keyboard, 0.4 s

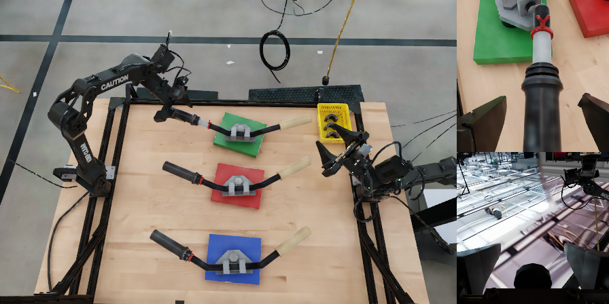R 283 792 404, -67 -22 71, -71 -8 -70, 80. L -155 901 552, 60 76 -24, -37 -1 -93, 57. Camera 1036, -1 91 41, 100 1 0

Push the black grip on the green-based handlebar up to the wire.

L> f24 w1 x1
